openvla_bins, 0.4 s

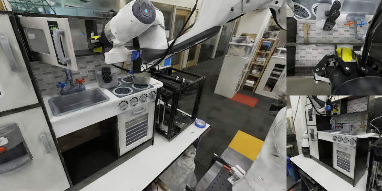R -209 -225 650, -63 1 78, -74 27 -61, 55. Camera 356, 3 -89 -46

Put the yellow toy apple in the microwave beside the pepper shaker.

113 127 117 138 123 132 45
